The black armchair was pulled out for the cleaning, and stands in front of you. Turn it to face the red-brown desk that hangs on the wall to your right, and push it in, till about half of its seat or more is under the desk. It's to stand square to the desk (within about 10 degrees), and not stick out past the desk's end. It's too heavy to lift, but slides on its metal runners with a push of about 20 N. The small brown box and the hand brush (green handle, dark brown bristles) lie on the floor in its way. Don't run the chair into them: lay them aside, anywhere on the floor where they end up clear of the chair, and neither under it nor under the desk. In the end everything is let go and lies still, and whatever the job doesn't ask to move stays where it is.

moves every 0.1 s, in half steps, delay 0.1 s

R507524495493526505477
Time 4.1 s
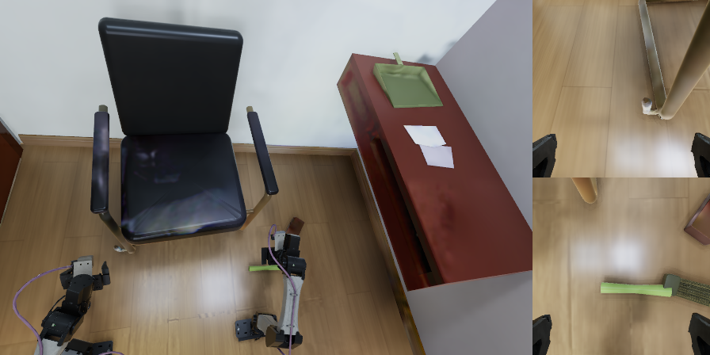C557 R585795331493590542599500516090 L413793306485558580598500518090

R516546489486550510477
R523566484482572513487
R525566482483582515500
R527562484485588514500
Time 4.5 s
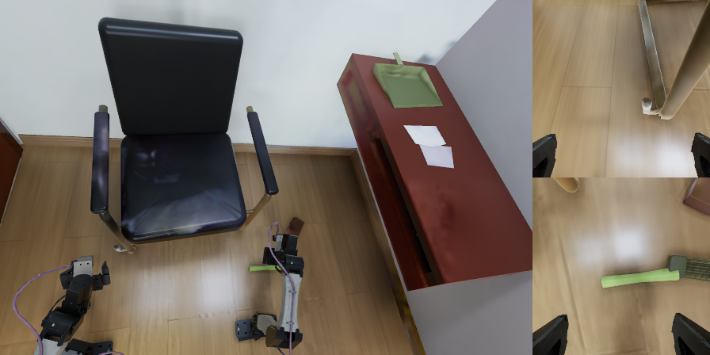C557 R587803329497594534600505494068 L413793306485558580598500518090

R527560484485590514500
R527560484485592514500
R527564482484592513500
R529570483482592513500
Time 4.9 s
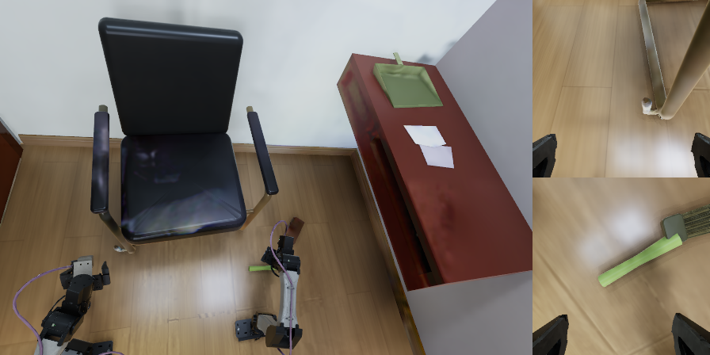C557 R590813326503597525588509454068 L413793306485558580598500518090

R531574483480594513500
R529574483480594513500
R527574482480592513500
R529582487480592513500
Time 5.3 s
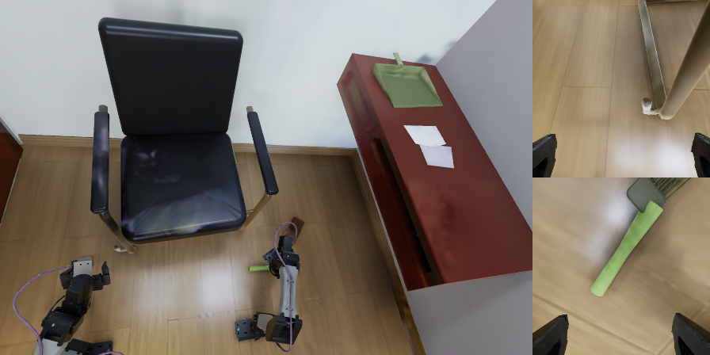C557 R593825323504599512559507420068 L413793306485558580598500518090

R528592491479590515500
R526616517484574511500
R522632540488556510500
R512596538495534505500
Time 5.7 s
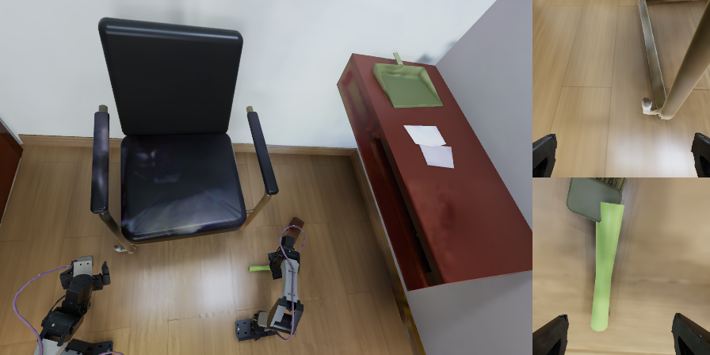C557 R598841323501600500522500402068 L413793306485558580598500518090

R506550527502520502500
R502508512506512501500
R500498502502508500500
R499498494
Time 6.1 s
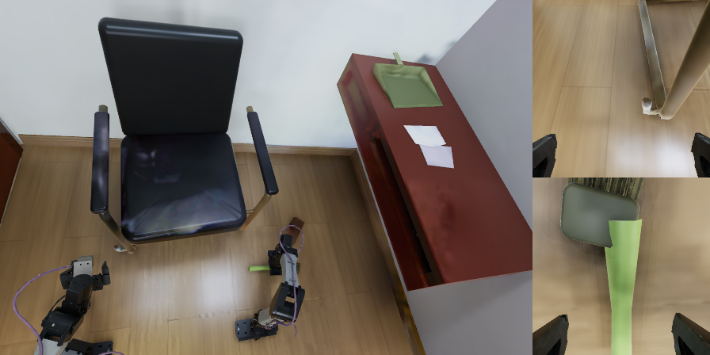C557 R600850328500600500512500401068 L413793306485558580598500518090

R498498489
R498498489
R498498489
R497498491
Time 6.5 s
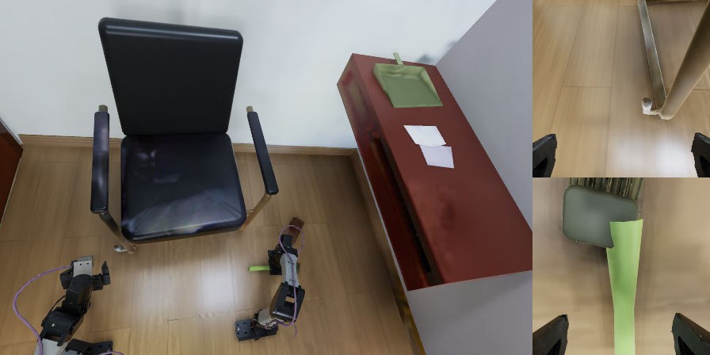C557 R600850328500600500510500400068 L413793306485558580598500518090

R499498492
R499498496
hold
hold
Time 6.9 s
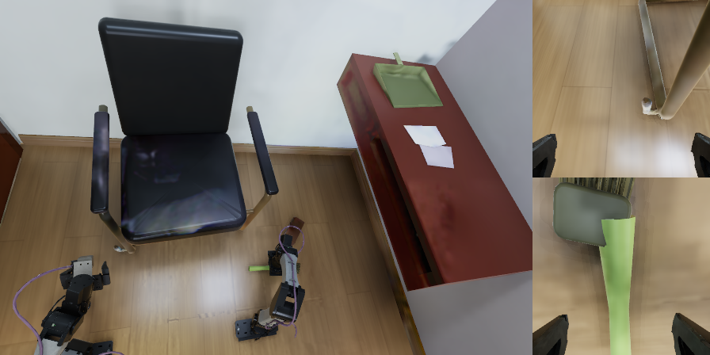C557 R599850327499600498510498400068 L413793306485558580598500518090

hold
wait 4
R500522502
R499538504
R497552504
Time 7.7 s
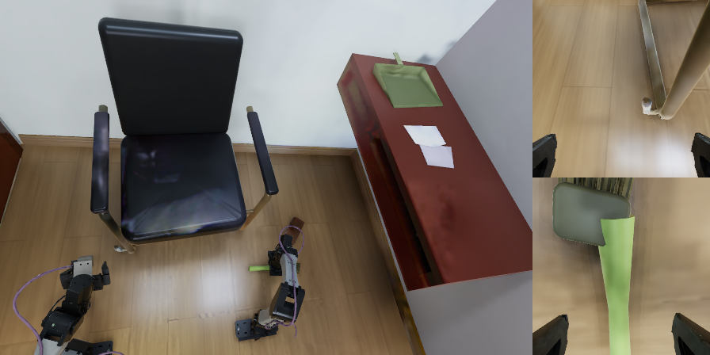C557 R599851327499600498510499400068 L413793306485558580598500518090

R499542508
R500542510
R500540510
R499542508
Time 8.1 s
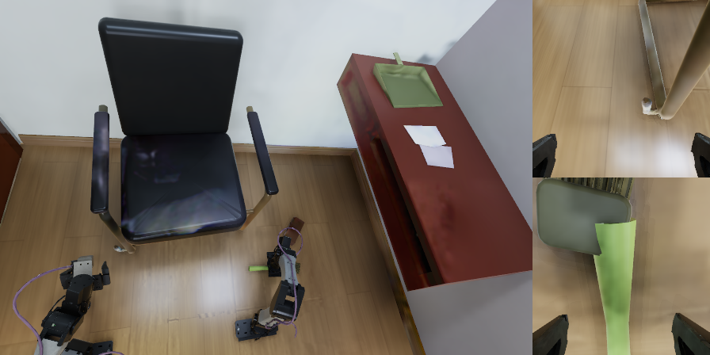C557 R599855327500600499509499400068 L413793306485558580598500518090

R499540506
R499532506
R499530504
R497532504
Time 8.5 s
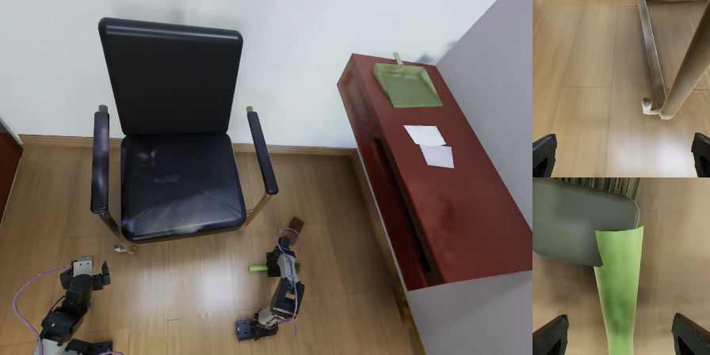C557 R599859328500600500509500400068 L413793306485558580598500518090

R496536501
R496534499
R496528501
R498522502
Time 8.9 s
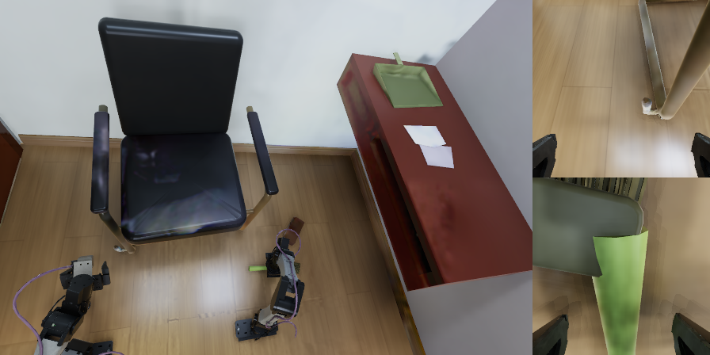C557 R599861328500600500509500400068 L413793306485558580598500518090

R498518502
R496518499
R496518497
R496518497
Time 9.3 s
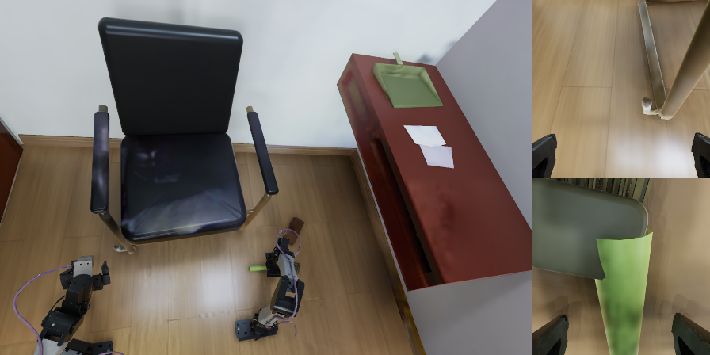C557 R600861328500600500509500400068 L413793306485558580598500518090

R496516497
R496510499
R498502500
R500500500
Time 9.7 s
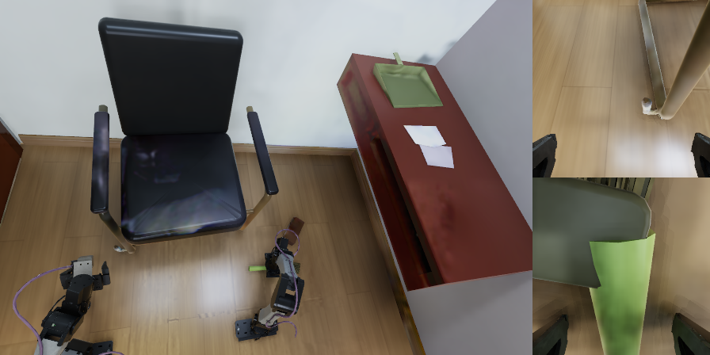C557 R599864328500600499509499400068 L413793306485558580598500518090

hold
hold
R500500500500500500460
R500500500500500500460
R500500500500500500464
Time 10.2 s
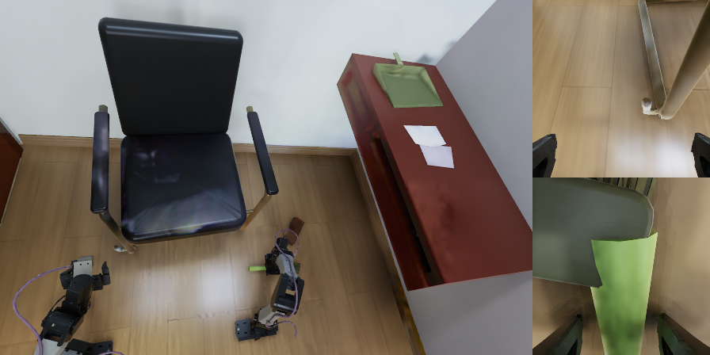C557 R599864328500600499509499400038 L413793306485558580598500518090

R500500500500500500484
R500500500500500500491
R500500500500500500491
R500500500500500500491
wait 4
R502482498
R505466497
R514434488
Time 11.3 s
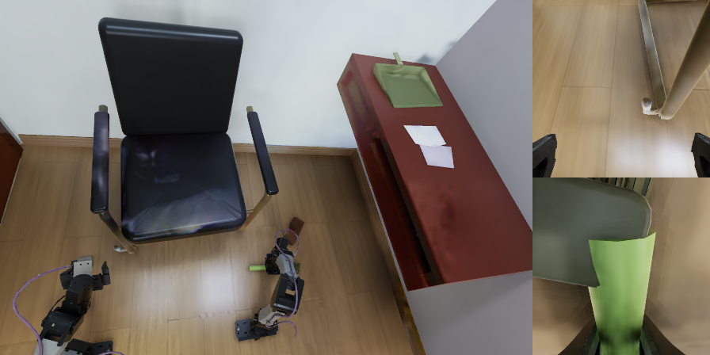C557 R599864328499600498509499400022 L413793306485558580598500518090

R525404484
R563390466
R593396441504496499490
R615426410
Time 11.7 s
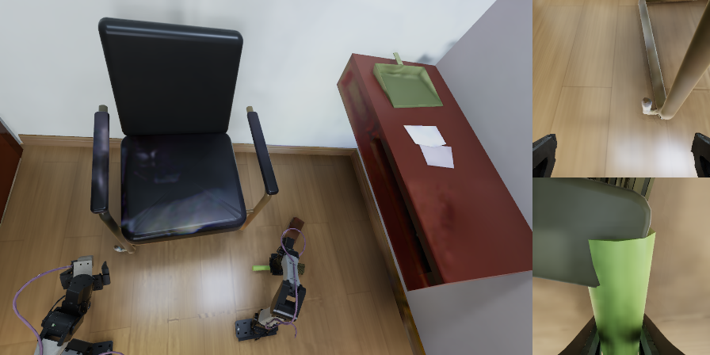C557 R604853325499600499506499400022 L413793306485558580598500518090

R619450396498490500490
R619464396498484500490
R617468398500480498490
R613470395503478496490
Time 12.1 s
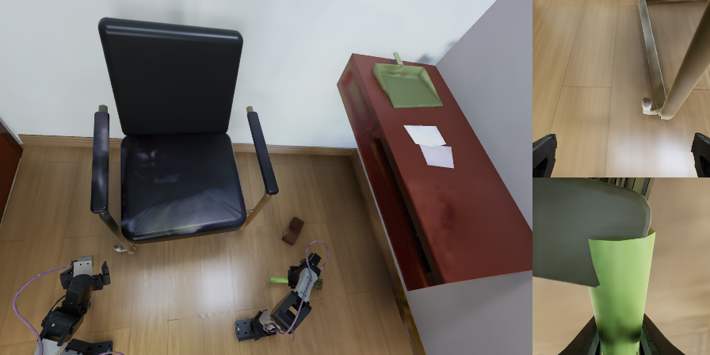C557 R625847308497600498500498400022 L413793306485558580598500518090

R613470395505478495490
R608476388505480493490
R603484382503480494490
R590496375501482496490
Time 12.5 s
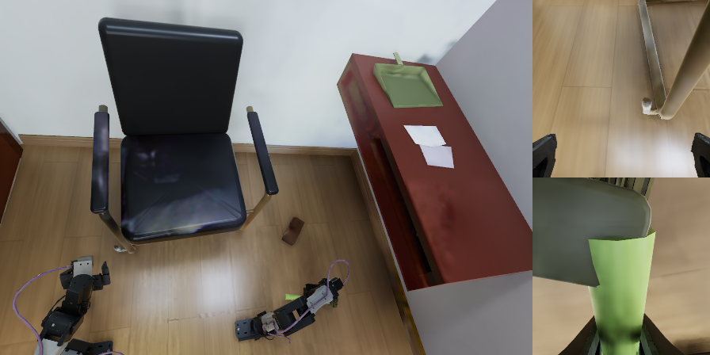C557 R642845288497600499499499400022 L413793306485558580598500518090

R587500371501482496490
R584502366501482494490
R586502364501484492490
R586514366500484490490
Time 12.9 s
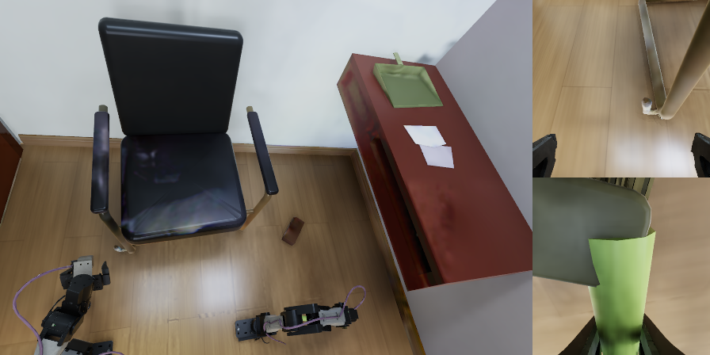C557 R653848265494600500497500400022 L413793306485558580598500518090

R583528368500486490490
R565552402498484489490
R552568432498486489490
R536562468498486489490
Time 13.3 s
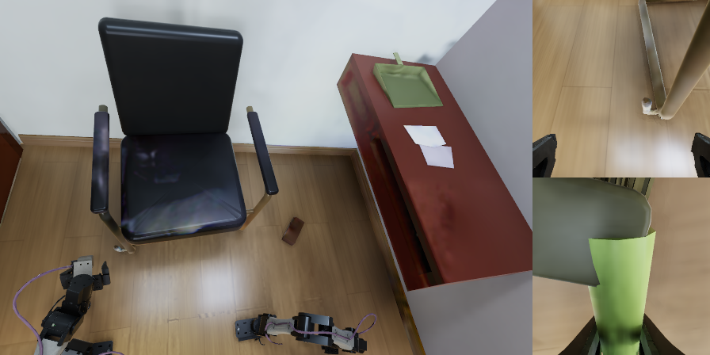C557 R662856245494600501496500400022 L413793306485558580598500518090

R529556487498488489490
R522532492500492490490
R521512493499494492490
R515506494499494494490
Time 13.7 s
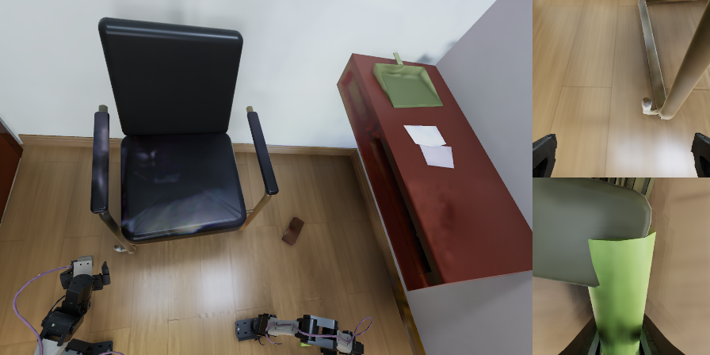C557 R664863243496600500500500400022 L413793306485558580598500518090

R509504495499494496490
R509504495
R507504497
R504504499
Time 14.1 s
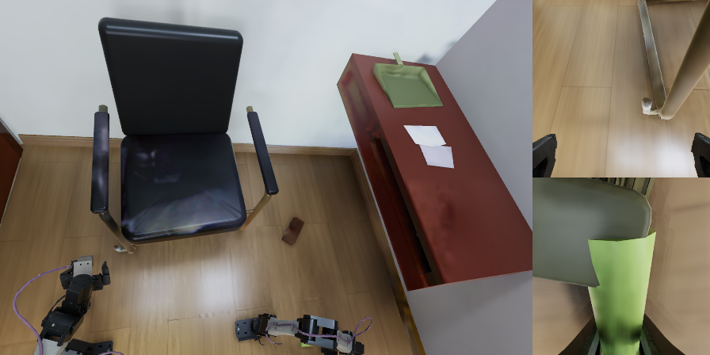C557 R665864243498600499502499400022 L413793306485558580598500518090

R502504498
hold
hold
hold
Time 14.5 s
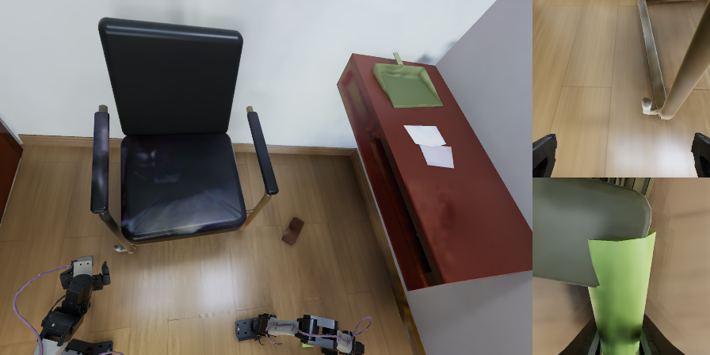C557 R666864243498600499503499400022 L413793306485558580598500518090

hold
hold
R498502500502502502540
R498502500502502502540
R498500500500502502540
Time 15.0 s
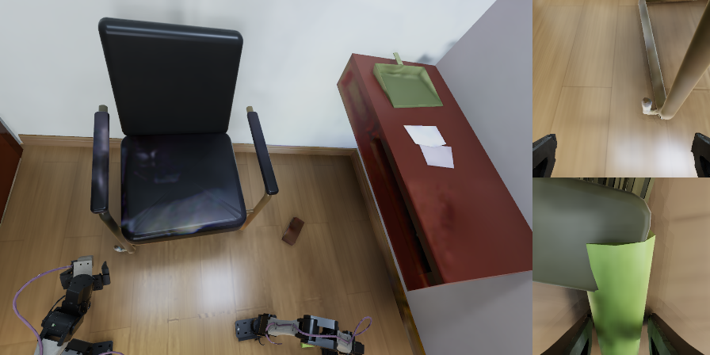C557 R666864243499600499503499400048 L413793306485558580598500518090

R495498505502500502530
R495498507502500502523
R494498509504500503508
R494498509
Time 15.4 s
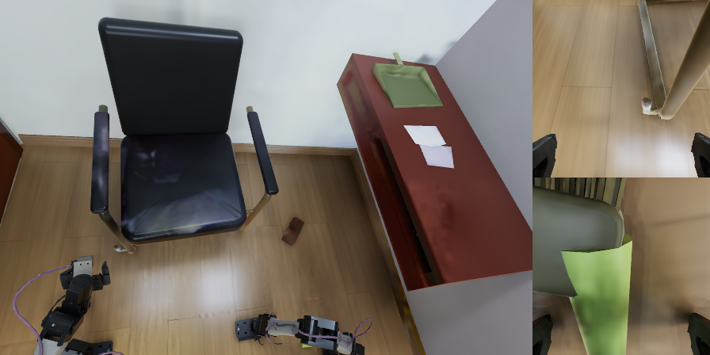C557 R666864241500600498502498400089 L413793306485558580598500518090

R494498509
R495498507
R497472504
R500446500
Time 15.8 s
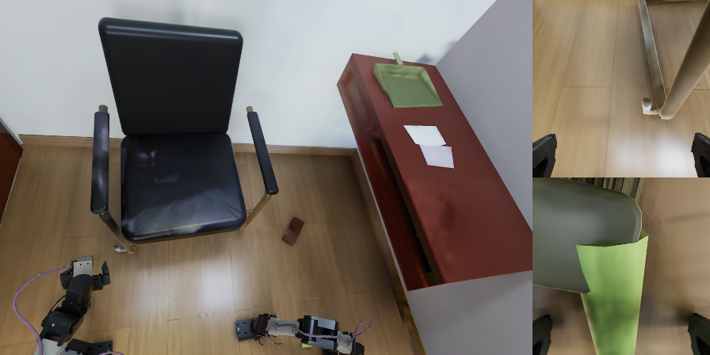C557 R666864242499600500503500400089 L413793306485558580598500518090

R500402514498498498500
R505362529497494493500
R497364581498482489500
R482388621498474489500
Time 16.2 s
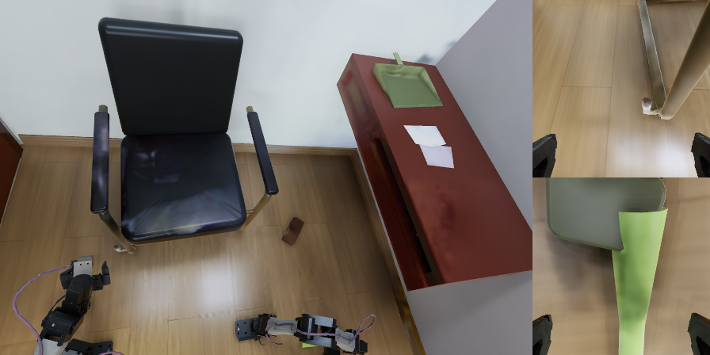C557 R665855247495600500506501400089 L413793306485558580598500518090

R460428650499468496500
R453454656498468500500
R454464650498472500500
R460464650499474496500
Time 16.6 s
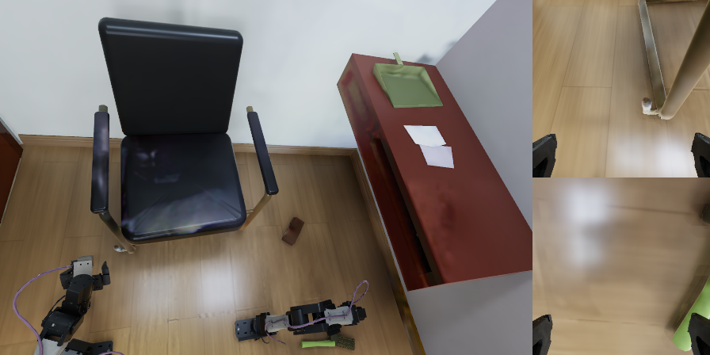C557 R660845273496600499529500404089 L413793306485558580598500518090

R466460651501476492500
R474456654504476489500
R482458657507476485500
R481470659508476487500
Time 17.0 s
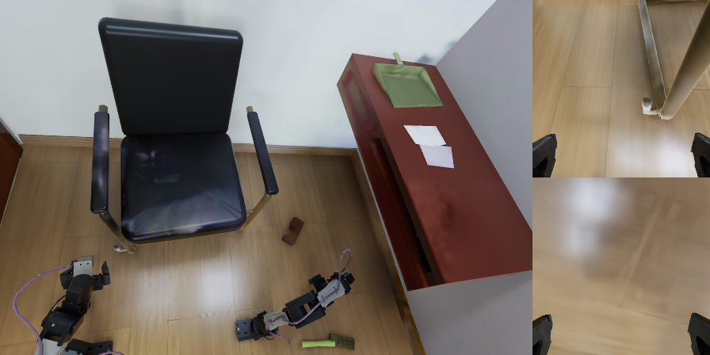C557 R652841300497600498549500413089 L413793306485558580598500518090

R479482659508474489500
R481486661510474490500
R482486663513474486500
R482486667515472486500
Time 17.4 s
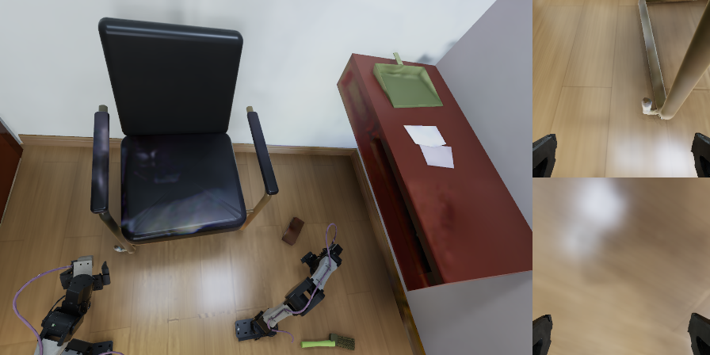C557 R645841327500600501566501425089 L413793306485558580598500518090

R481486669515470484500
R483488672517470485500
R481488669517470485500
R482490667517468485500
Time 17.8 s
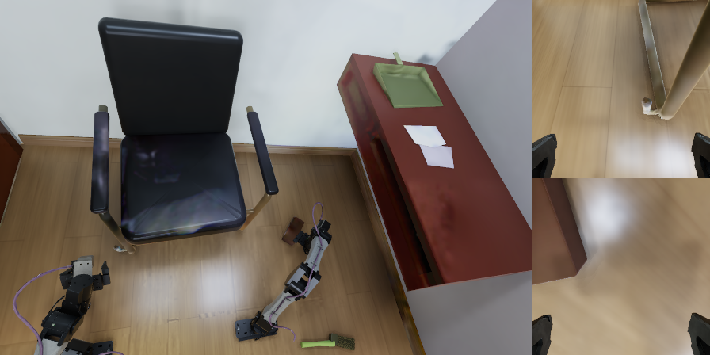C557 R639841355503600507580502439089 L413793306485558580598500518090

R486522644515472484500
R490554620513474486500
R501546567508484489500
R517518541508492491500
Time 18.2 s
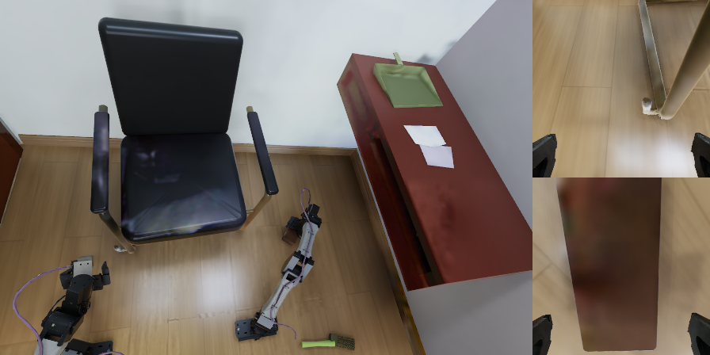C557 R633849377504599512588502453089 L413793306485558580598500518090

R526484527512498490500
R530466525514500488500
R527470521512500490500
R527470519512500490500
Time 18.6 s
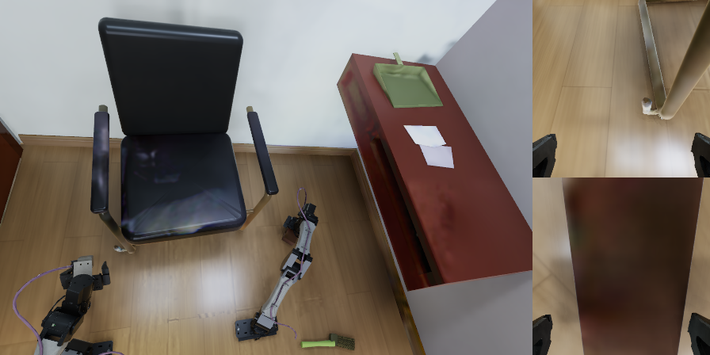C557 R632853379504599511589502455089 L413793306485558580598500518090

R526474517510500490500
R521482510507500493500
R511486504505500495500
R506488503
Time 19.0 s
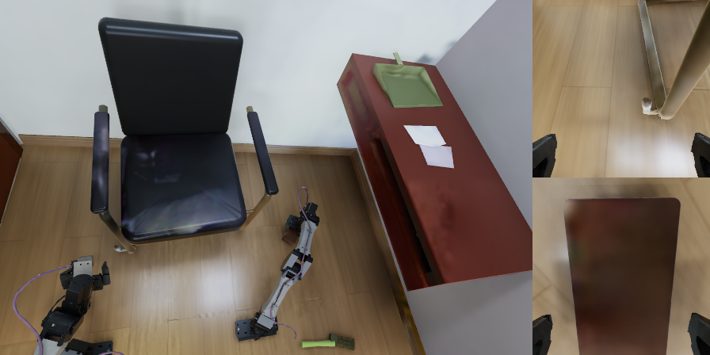C557 R635851381507599515589500455089 L413793306485558580598500518090

R502490502
R498490500
R496492499
R496492499
R496492499
R498494498
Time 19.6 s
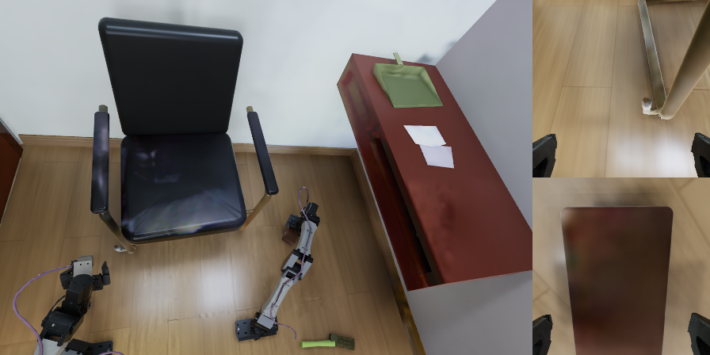C557 R636850381508598516589500455089 L413793306485558580598500518090

R498496498
R498502498
R496506497
R498506498
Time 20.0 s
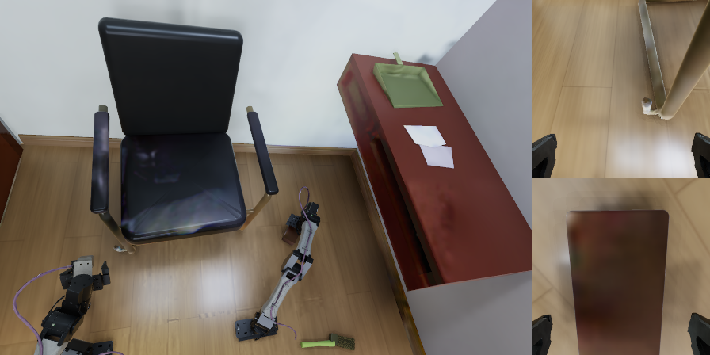C557 R636849381509598517589500455089 L413793306485558580598500518090

R498506498
R498504498
R498504500
hold
hold
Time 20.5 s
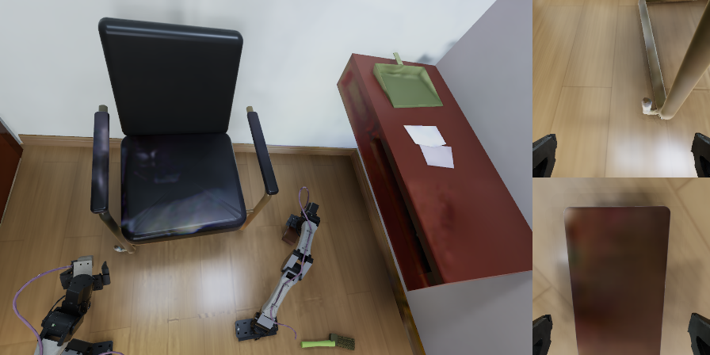C557 R635849381508598516589500455089 L413793306485558580598500518090

hold
R498518500
R498532500
R498540500
R499532504
R502522511
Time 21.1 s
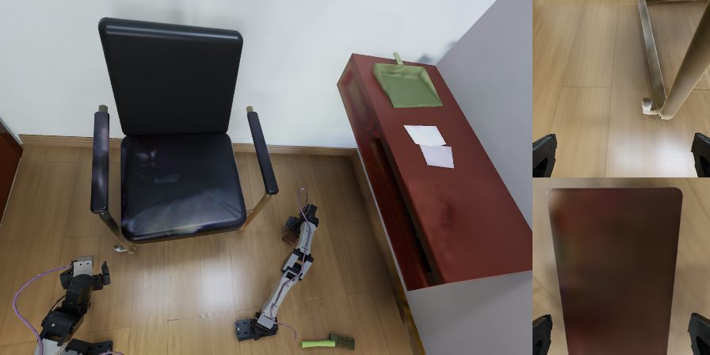C557 R635854380507599514589500455089 L413793306485558580598500518090

R502518511
R501516508
R499518506
R499518506
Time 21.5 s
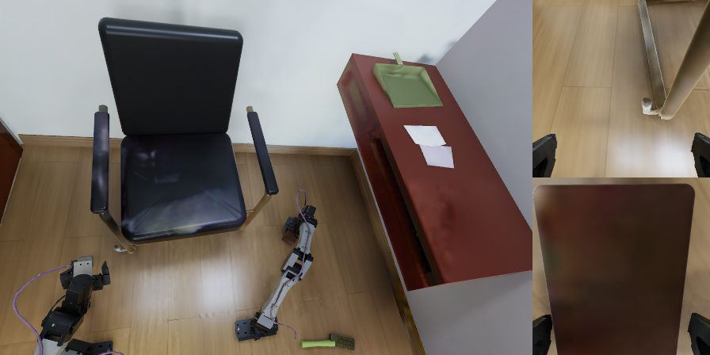C557 R635857380508599515589500455089 L413793306485558580598500518090

R499516508
R499510508
R499508506
R499504504
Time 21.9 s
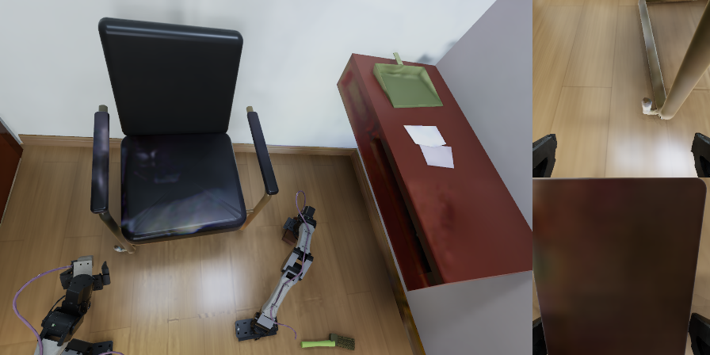C557 R635859380508598516589500455089 L413793306485558580598500518090

R497504504
R497504504
R498504502
R498504502
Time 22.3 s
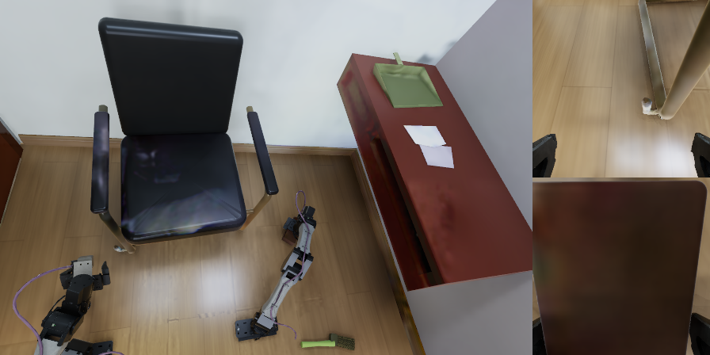C557 R635859380508598516589500455089 L413793306485558580598500518090

R498502502
hold
hold
R498500502500500500463
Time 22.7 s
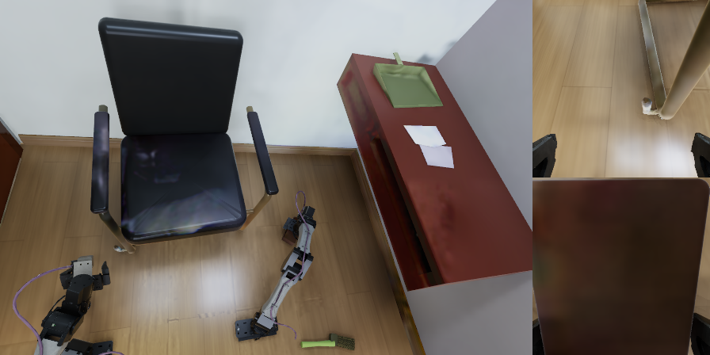C557 R635860380508598516589500455089 L413793306485558580598500518090

R498500502500500500463
R500500502500500500480
R500500500500502500490
R502500500500502500490
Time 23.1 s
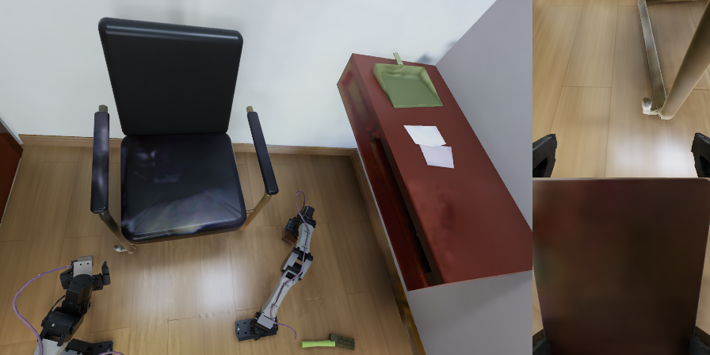C557 R635860381508598516589500455064 L413793306485558580598500518090

R502500500500500500490
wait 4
R502484498
R503468494
R505436485
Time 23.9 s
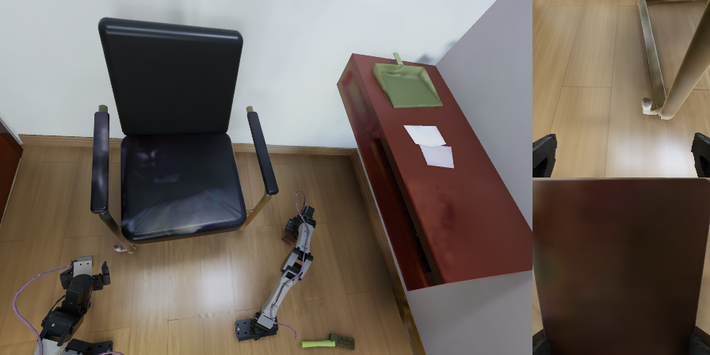C557 R635860380508598516589500455064 L413793306485558580598500518090

R506410477500502500490
R515392434502512498490
R526380395504522499490
R536404348502536498490
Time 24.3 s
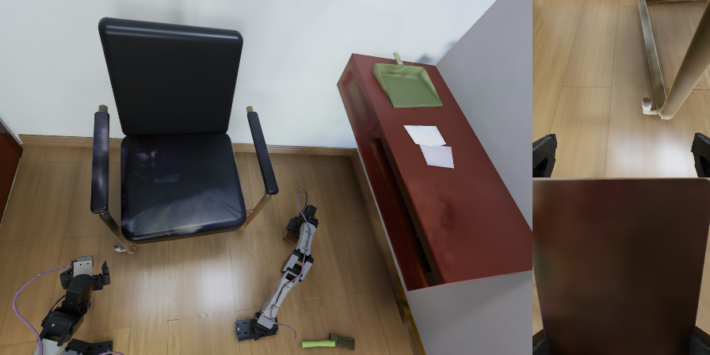C557 R634851376508599515589500454064 L413793306485558580598500518090

R547434331502544498490
R544472327500548498490
R543490333500548498490
R538496338503546496490
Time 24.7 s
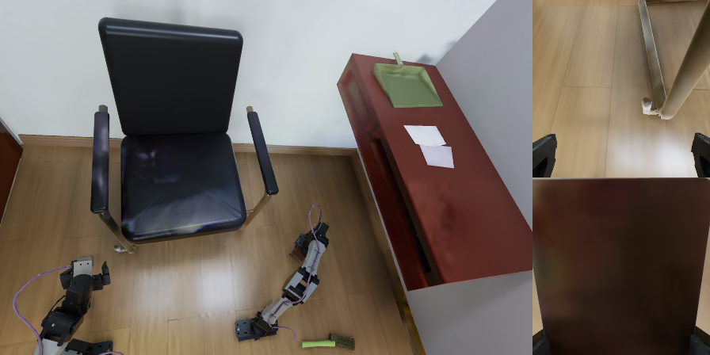C557 R640840347510599512576500435064 L413793306485558580598500518090

R537492342505546495490
R531496339505546493490
R527500338505546493490
R520510335503546494490
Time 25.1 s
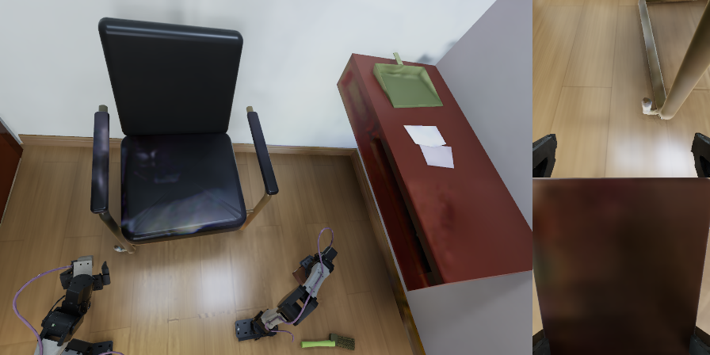C557 R644839319513599509557500418064 L413793306485558580598500518090

R516518334501544496490
R510524335501542496490
R507528337501540496490
R503544348501534496490
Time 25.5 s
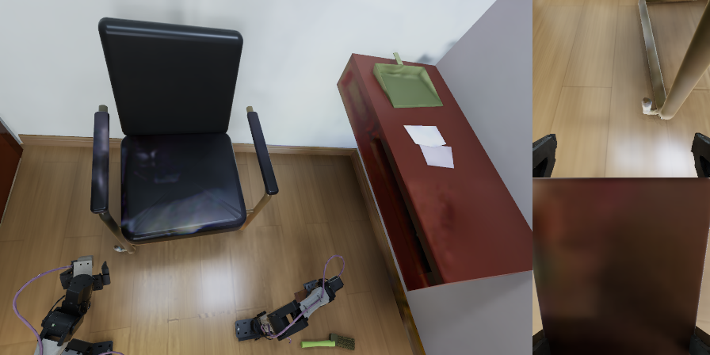C557 R647842290517598505531500405064 L413793306485558580598500518090

R504558359500530498490
R502574407502516498490
R504582452
R510574491503494494490
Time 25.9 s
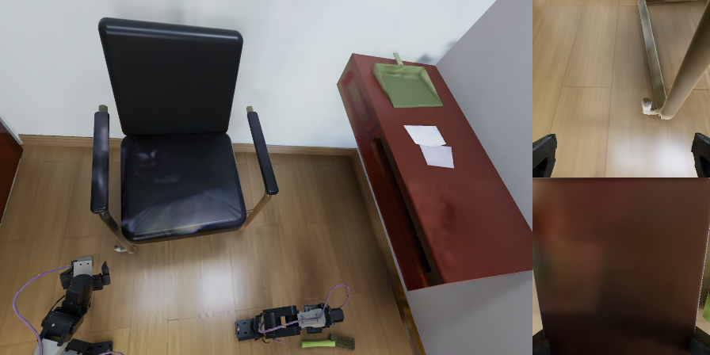C557 R646851267517599500509498400064 L413793306485558580598500518090

R513566504505492495490
R515540507503494494490
R513520506503496494490
R508510503503496496490
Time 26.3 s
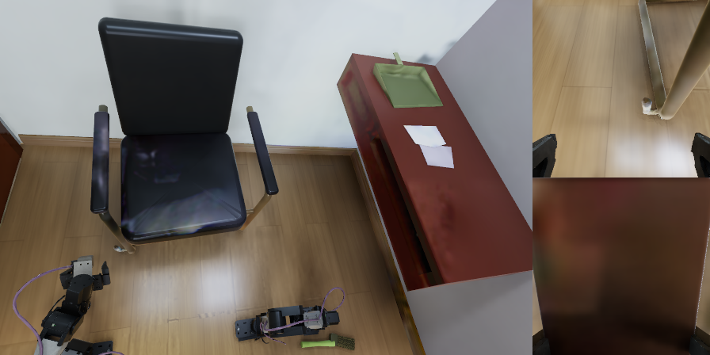C557 R646859266518598500511498401064 L413793306485558580598500518090

R500510502
R494512501
R491512503
R491512503
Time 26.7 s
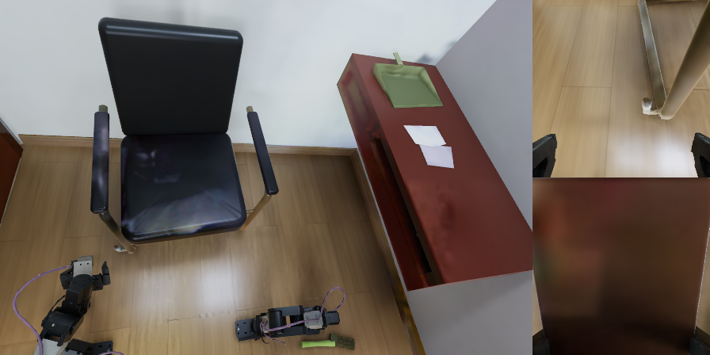C557 R648859267520598501512498401064 L413793306485558580598500518090

R494508501
R498504500
hold
hold
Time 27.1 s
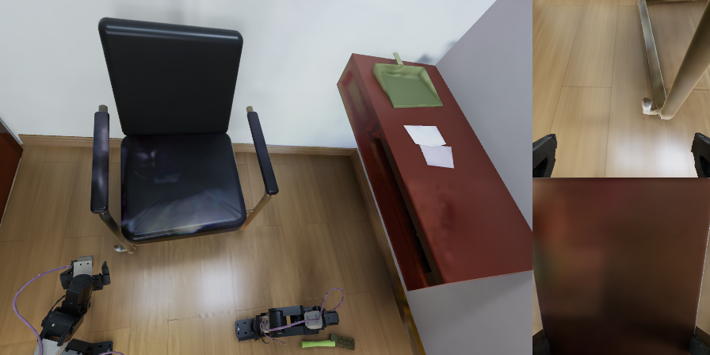C557 R647860267519598502513499401064 L413793306485558580598500518090

hold
hold
R498502500500500500520 L500500500500500500486
R498502500500500500520 L500500500500500500486
